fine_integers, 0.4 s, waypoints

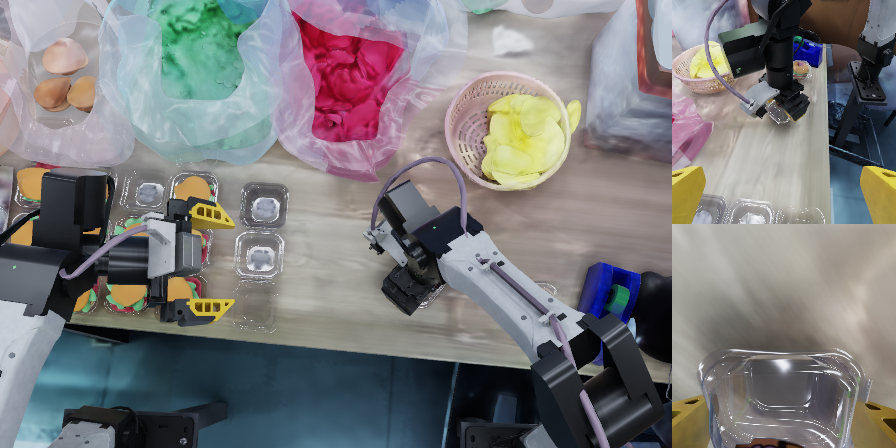R 261 -137 30, -3 -1 -100, 75 -66 -1, 73. L 234 133 257, 7 -92 -38, -100 -8 1, 90. Camera 107 -8 953, 25 1 -97, 3 -100 0
26083,-13726,3017,28592,12994,-527,7260,23366,13277,25736,15636,-14245,10393,8983

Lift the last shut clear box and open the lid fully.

26446,-13502,3140,30342,8096,-274,7042,23360,13275,25735,15631,-14241,10390,9014
